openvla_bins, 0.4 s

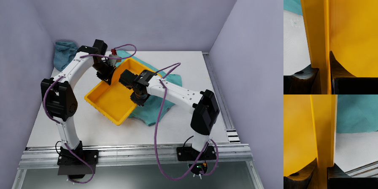R -21 44 796, 2 22 98, 78 61 -15, 5. L -186 -70 870, 32 34 89, 78 43 -44, 5. Camera 853, 1 -50 -86

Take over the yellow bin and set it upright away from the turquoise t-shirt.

128 128 127 127 128 128 133 128 128 128 128 128 128 0
